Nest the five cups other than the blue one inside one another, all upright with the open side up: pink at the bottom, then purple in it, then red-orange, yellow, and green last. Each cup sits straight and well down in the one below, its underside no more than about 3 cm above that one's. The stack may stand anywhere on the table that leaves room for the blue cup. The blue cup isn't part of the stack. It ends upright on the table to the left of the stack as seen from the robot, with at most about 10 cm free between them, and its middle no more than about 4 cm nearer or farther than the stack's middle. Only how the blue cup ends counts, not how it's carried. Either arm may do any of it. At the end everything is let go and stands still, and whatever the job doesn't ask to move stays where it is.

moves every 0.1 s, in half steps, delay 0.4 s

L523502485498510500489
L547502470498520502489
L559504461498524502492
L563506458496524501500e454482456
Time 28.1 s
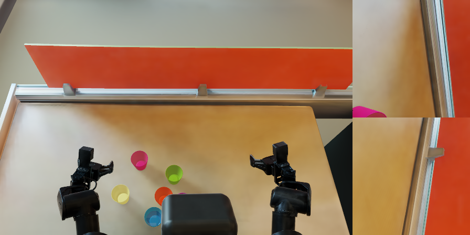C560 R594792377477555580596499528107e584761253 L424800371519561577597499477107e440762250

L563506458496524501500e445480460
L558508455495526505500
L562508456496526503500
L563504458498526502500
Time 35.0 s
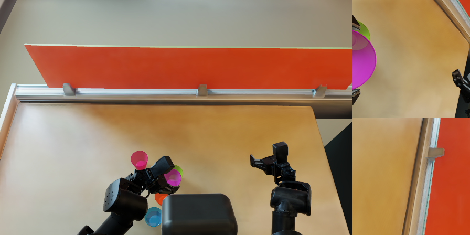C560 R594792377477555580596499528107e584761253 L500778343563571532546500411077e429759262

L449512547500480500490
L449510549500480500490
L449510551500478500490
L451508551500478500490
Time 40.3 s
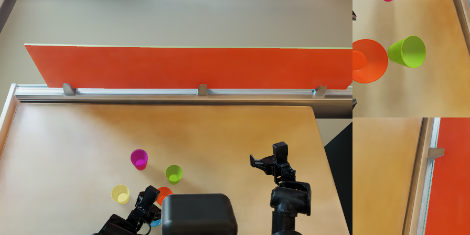C560 R594792377477555580596499528107e584761253 L487806328540570559583500444095e432753224

L512518520e494508530
L504510511500502502465
L503504504500502500465
L496488509500502500474
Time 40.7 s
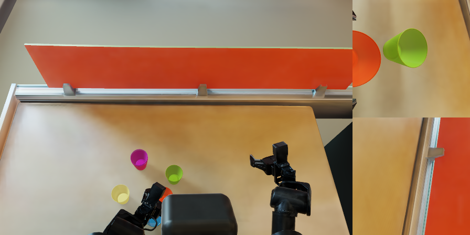C560 R594792377477555580596499528107e584761253 L492813334540570559583499444095e435756230

L489474515500500500485
L478446533502500500485
L474428540502500500485
L466414554
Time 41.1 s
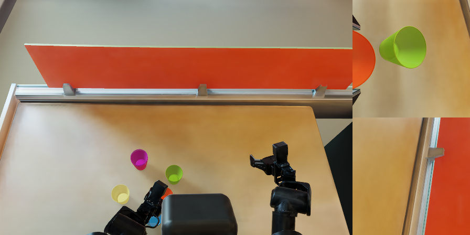C560 R594792377477555580596499528107e584761253 L493815336540571558583499444076e434757234

L467414556
L465422558504496501490
L466434554
L483460534e489500537
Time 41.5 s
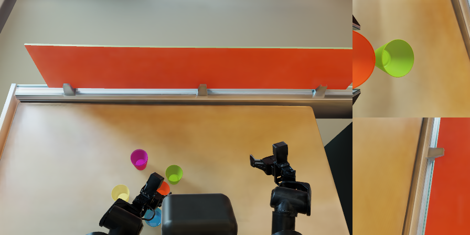C560 R594792377477555580596499528107e584761253 L489805341541571557582499443076e433758239

L493482516
L496498503
hold
hold
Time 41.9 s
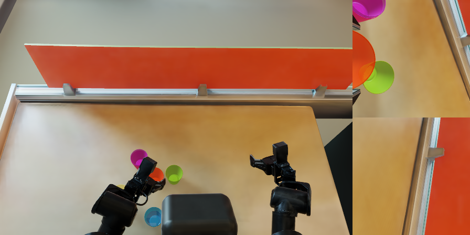C560 R594792377477555580596499528107e584761253 L483792351540571559583500445076e432760249

L483492524500498500490
L469486545500496500490
L457480560500494500490
L457480560500494500490
L456480562502494502490
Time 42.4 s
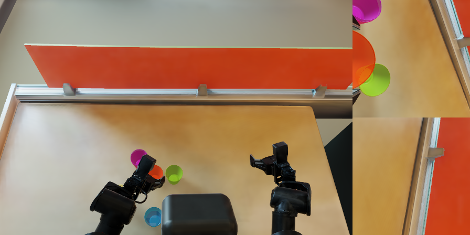C560 R594792377477555580596499528107e584761253 L483790352540570559583500445076e431759252

L459480559502494500490
L459484559
L458488562500494500490
L464512552
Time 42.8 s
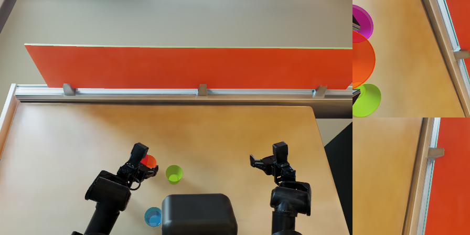C560 R594792377477555580596499528107e584761253 L475787363537571560585500448076e429759260

L474536540
L485562517
L495570503
L501574494
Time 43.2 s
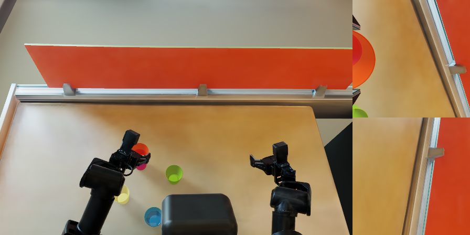C560 R594792377477555580596499528107e584761253 L467785375535570562587500451076e427757269

L502572491
L503554493
L503538493
L504518497500498500521
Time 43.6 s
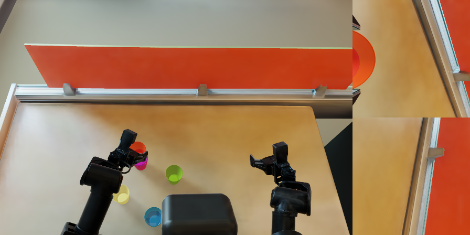C560 R594792377477555580596499528107e584761253 L464796379535570563587500451076e427757269

L504510497498498500521
L500492488498500500516e489496494
L494476479500500500505
L482470461
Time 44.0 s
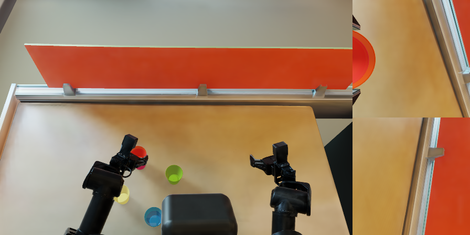C560 R594792377477555580596499528107e584761253 L464805379535570562587500451078e428758267

L476474444
L472486434
L471498430
L469508429
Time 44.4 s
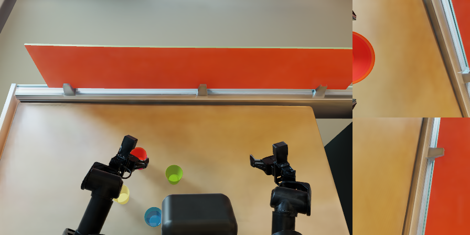C560 R594792377477555580596499528107e584761253 L463801376534570562588500452096e426757264

L469512429
L471516428
L471518426
L471518426
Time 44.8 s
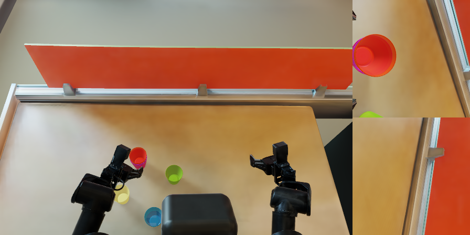C560 R594792377477555580596499528107e584761253 L458798364534570563588500452096e422756252

L469518429
L472518434
L476516442
L482512453
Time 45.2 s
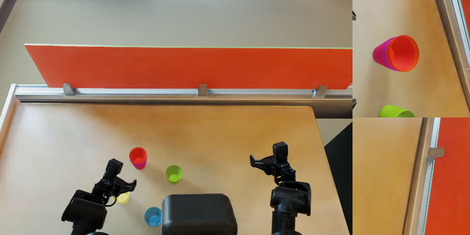C560 R594792377477555580596499528107e584761253 L452800351534570563588500452096e418752237

L490508471
L491506477
L491504477
L491506475
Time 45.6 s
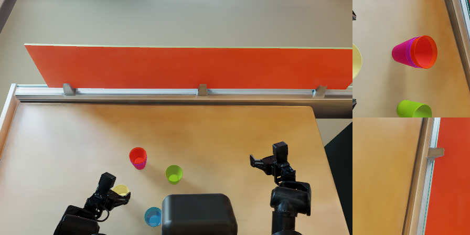C560 R594792377477555580596499528107e584761253 L447803339534570563588500452096e417746226

L494506479
L494504483
L495504485
L495504485
